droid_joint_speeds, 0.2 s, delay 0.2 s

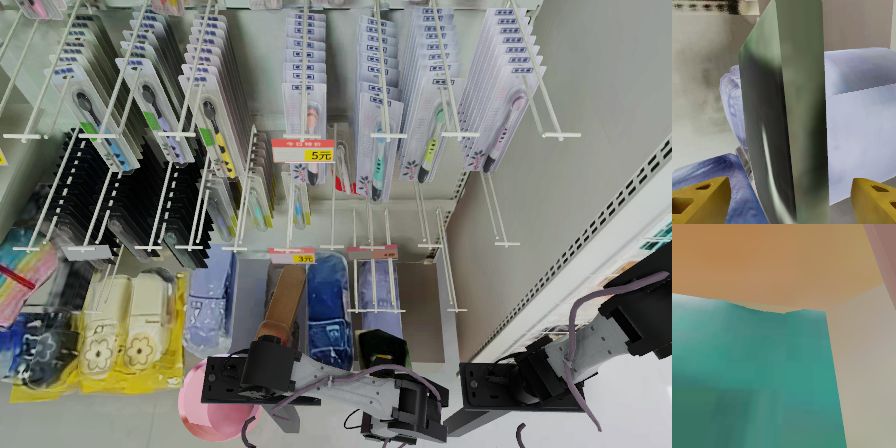R joints -65 91 95 -59 -48 -48, 272 -511 813, 85 -3 -53, -1 -100 3, 94. L joints -98 205 92 26 -64 3, 119 -14 111, 89 -15 -43, -42 8 -90, 60. Camera -175 89 1372, 50 2 -87, 3 -100 -1

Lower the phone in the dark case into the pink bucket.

[0.00, 0.00, 0.00, 0.00, 0.00, 0.00, 0.00, 0.06, 0.00, 0.04, -0.02, 0.03, 0.05, 0.36]
